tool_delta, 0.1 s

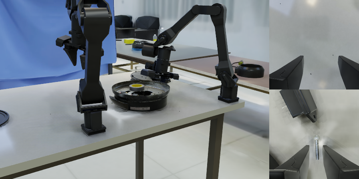R 107 368 1275, -17 98 -14, 83 22 51, 15. L -210 208 1067, -10 96 26, 84 22 -49, 40. Camera 385, 0 28 96, 100 0 0

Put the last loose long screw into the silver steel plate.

R500501504500500500499 L500500500500500500499
